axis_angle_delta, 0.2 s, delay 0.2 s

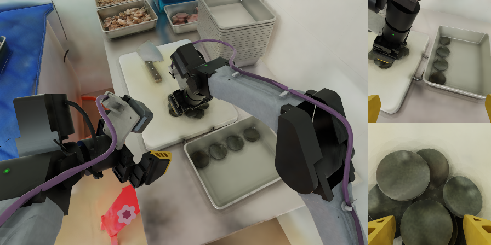R 494 88 54, 47 18 -87, 50 -86 9, 58. L 254 158 218, 57 -67 -48, -75 -66 2, 93. Camera 27 81 593, 58 3 -81, 3 -100 -1

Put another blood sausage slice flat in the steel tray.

right position: 0.1 0.1 1.0; rotation: 0.51 -0.86 -0.01 1.1; gripper: 3.9
left position: 0.0 0.0 0.0; rotation: -0.66 0.57 -0.49 0.1
